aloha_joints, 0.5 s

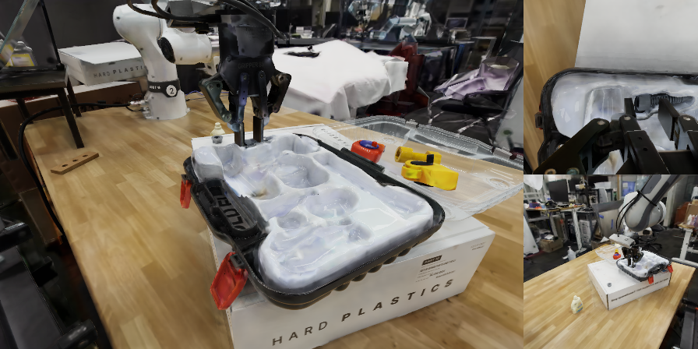R joints -1 5 -12 -139 2 144 94, 479 -108 180, 0 0 -100, 95 -33 0, 26. Camera 196 -368 330, 67 55 -50, 64 -77 0
[-0.012, 0.095, -0.209, -2.421, 0.037, 2.509, 1.633, 0.30]

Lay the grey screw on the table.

[-0.012, 0.095, -0.208, -2.425, 0.038, 2.513, 1.633, 0.00]
